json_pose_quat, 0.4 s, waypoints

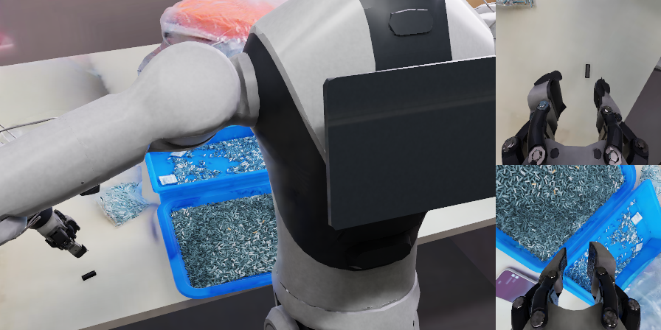R 347 -39 160, -10 53 -84, 68 66 34, 28. L 267 422 84, 16 -42 -89, -95 -32 -2, 40. Camera -669 402 902, 76 -27 -58, -34 -94 0
{"right": {"position": [0.347, -0.039, 0.160], "rotation": [0.146, -0.336, -0.898, -0.243], "gripper": 0.028}, "left": {"position": [0.267, 0.422, 0.084], "rotation": [0.128, 0.789, -0.568, 0.195], "gripper": 0.040}}

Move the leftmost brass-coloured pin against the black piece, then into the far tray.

{"right": {"position": [0.335, 0.005, 0.144], "rotation": [0.141, -0.200, -0.954, -0.175], "gripper": 0.015}, "left": {"position": [0.259, 0.427, 0.075], "rotation": [0.129, 0.783, -0.583, 0.173]}}
